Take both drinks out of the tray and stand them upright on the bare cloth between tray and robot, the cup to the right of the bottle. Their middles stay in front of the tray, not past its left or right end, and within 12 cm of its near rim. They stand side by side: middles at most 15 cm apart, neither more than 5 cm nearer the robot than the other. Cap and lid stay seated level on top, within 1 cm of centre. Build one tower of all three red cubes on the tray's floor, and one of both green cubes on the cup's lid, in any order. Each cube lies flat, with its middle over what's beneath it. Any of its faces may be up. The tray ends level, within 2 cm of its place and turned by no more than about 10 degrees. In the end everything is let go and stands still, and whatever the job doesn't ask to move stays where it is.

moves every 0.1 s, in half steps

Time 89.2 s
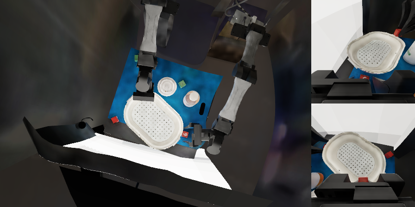C583 R486856295496576436400500507024 L531870253410544500500500600060

R528520433508502498490 L500506500
R533524434507502499490 L500504500
R533526434507502499490 L500504500
R536530436507504499490 L500504500
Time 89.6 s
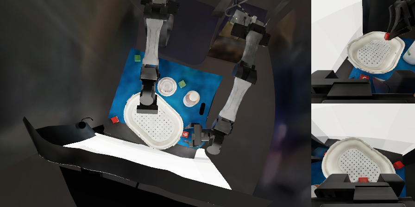C583 R490859281498576435400501504024 L531870253410545500500499600060

R536534440506506501490 L500504500
R534538443508506502490 L500504500
R529548448505506503490 L500504500
R523554451502506501490 L500504500
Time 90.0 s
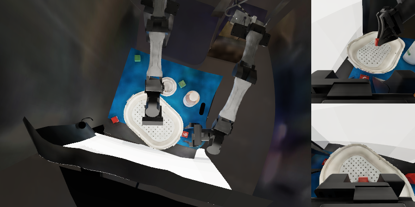C583 R496864270500575434400502502024 L531870253410545500500499600060

R513550468503506502490 L500504500
R504552484503506502490
R501546494503504502490 L500504500
R501534498
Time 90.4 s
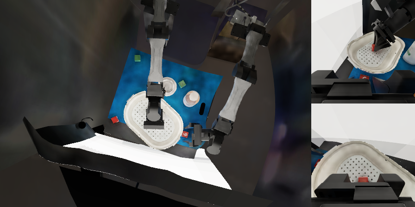C583 R497871267500576435400502502024 L531870253410545500500499600060

R502518497 L500504500
R501508498501504503490 L500504500
R501500498499504502490 L500506500
R501494498 L500508500
R502488497496504503490 L500508500
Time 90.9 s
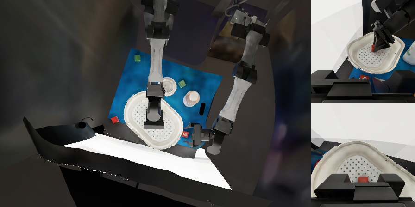C583 R497871267500576435400502502024 L531870253410544500500500600060

R502482497496504503490 L500508500
R500478496495504502490 L500508500
R500474496495504502490 L502510501
R502474497495504502490 L502510501
